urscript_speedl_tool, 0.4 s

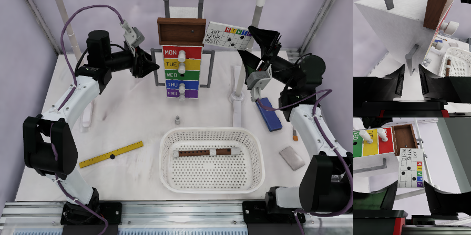R 186 538 568, -86 -18 49, 19 -98 -2, 76. L -93 666 617, 87 20 46, 46 0 -89, 38. Camera 944, -2 86 51, 100 2 0

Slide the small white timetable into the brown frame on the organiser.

speedl(in_tool([-0.002, -0.002, 0.001, 0.00, 0.00, 0.00]), a=5) # right
rq_move(155) # right
speedl(in_tool([0.000, 0.001, 0.014, 0.00, 0.00, 0.00]), a=5) # left
rq_move(146) # left
